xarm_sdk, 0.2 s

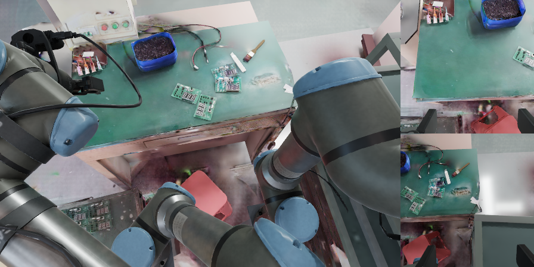R 258 -443 1181, 47 1 -88, 0 -100 -1, 87. L 378 284 873, 47 -3 -88, 0 -100 3, 88. Camera -11 48 1373, 41 -7 -91, -17 -98 0
right.set_servo_cartesian([258.4, -443.3, 1180.8, -179.2, -27.8, -0.3])
right.set_gripper_position(844)
left.set_servo_cartesian([378.2, 283.9, 873.1, 177.9, -27.8, 1.0])
left.set_gripper_position(850)

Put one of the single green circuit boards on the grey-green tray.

left.set_servo_cartesian([379.0, 280.4, 868.9, 177.9, -27.8, 0.6])
left.set_gripper_position(458)
